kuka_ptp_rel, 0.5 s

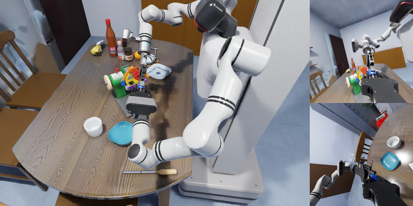R joints 54 95 -108 -86 -85 -66 -149, 314 99 279, -4 82 -57, 29 -54 -79, 27. L joints -18 -77 129 60 -170 -79 -223, 313 120 269, 20 -98 -2, -96 -19 -22, 35. Camera 158 725 807, 11 -70 -71, -99 -15 -1

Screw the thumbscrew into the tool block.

R: GRIP(0.0)
L: PTP_REL {A1 1.65, A2 0.27, A3 -7.10, A4 -0.43, A5 6.54, A6 -1.77, A7 6.94}
L: GRIP(34.9)
